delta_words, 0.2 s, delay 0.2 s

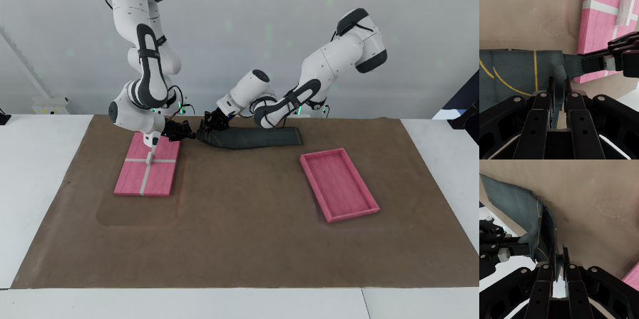R -181 801 704, 64 69 32, -71 70 -9, 11. L -116 788 723, -63 78 -7, -77 -63 -6, 12. Camera 894, 3 81 58, 100 -3 0

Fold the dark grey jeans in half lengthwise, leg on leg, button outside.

R down 2 away 1 close 11 L right 2 near 3 tipaway 1 ccw 1 close 12
